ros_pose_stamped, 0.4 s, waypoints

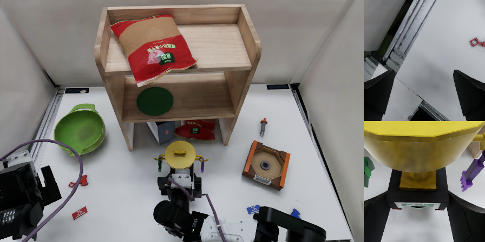R 282 -4 92, 99 -5 -15, -3 -100 8, 78. L 187 437 154, 46 58 -67, 55 -78 -30, 89. Camera 0 11 831, 56 -2 -83, -1 -100 2
right_pose: {position: {x: 0.2819, y: -0.0040, z: 0.0925}, orientation: {x: 0.758, y: 0.013, z: 0.651, w: 0.041}}
right_gripper: {position: 0.0781}
left_pose: {position: {x: 0.1874, y: 0.4370, z: 0.1542}, orientation: {x: -0.888, y: -0.219, z: -0.321, w: 0.248}}
left_gripper: {position: 0.0886}

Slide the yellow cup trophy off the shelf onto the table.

right_pose: {position: {x: 0.2641, y: 0.0060, z: 0.0407}, orientation: {x: 0.747, y: 0.013, z: 0.665, w: -0.005}}
right_gripper: {position: 0.0376}
left_pose: {position: {x: 0.1875, y: 0.4371, z: 0.1543}, orientation: {x: -0.887, y: -0.219, z: -0.321, w: 0.248}}
